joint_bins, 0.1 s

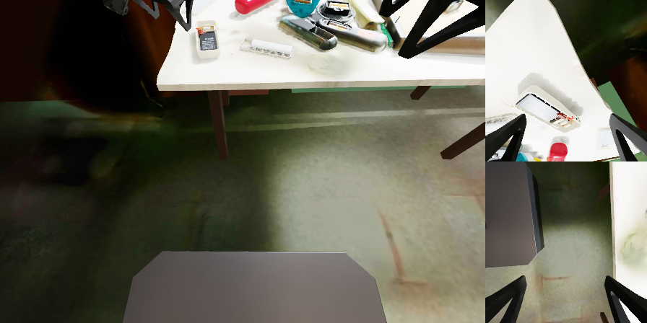R joints -113 49 100 -107 -107 29 77, 479 -154 193, 2 27 -96, 100 -7 0, 84. L joints 102 -27 -117 63 -71 2 64, 723 185 82, 18 -11 -98, 55 84 0, 91. Torso joints 280. Base. Camera 218 26 326, 51 0 -86, 0 -100 0

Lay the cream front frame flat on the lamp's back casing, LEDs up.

128 128 128 128 128 128 128 216 128 128 128 128 128 128 128 234 128 132 126 128
